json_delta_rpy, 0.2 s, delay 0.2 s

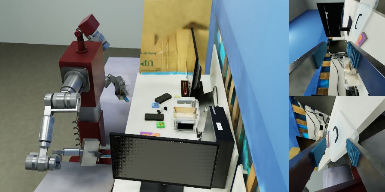R 179 -262 59, 85 41 -32, -14 -41 -90, 41. L 223 122 181, 52 -85 0, 0 0 -100, 42. Camera 503 -1498 1314, -9 82 -56, 99 10 0

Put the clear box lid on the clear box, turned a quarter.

{"right": {"position": {"x": -5.2, "y": -4.6, "z": -15.6}, "rotation": {"roll": 5.8, "pitch": 1.3, "yaw": -3.1}}, "left": {"grip": 0.56}}
